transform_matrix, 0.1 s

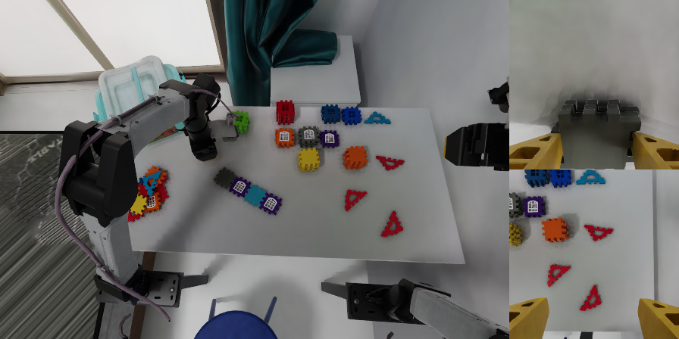R 272 -353 299, 43 2 -90, 0 -100 -2, 59. L 387 182 25, -1 0 -100, -94 -33 1, 44. Camera 54 -5 719, 36 6 -93, 6 -100 -4
right matrix: 0.902 0.002 0.432 0.272 -0.007 -1.000 0.019 -0.353 0.432 -0.020 -0.902 0.299; gripper: 0.059
left matrix: 0.333 -0.943 -0.008 0.387 -0.943 -0.333 0.003 0.182 -0.006 0.007 -1.000 0.025; gripper: 0.044

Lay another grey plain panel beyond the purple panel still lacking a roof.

right matrix: 0.901 0.003 0.433 0.272 -0.006 -1.000 0.019 -0.353 0.433 -0.020 -0.901 0.299; gripper: 0.060
left matrix: 0.333 -0.943 0.018 0.391 -0.943 -0.333 -0.003 0.181 0.009 -0.016 -1.000 0.037; gripper: 0.028
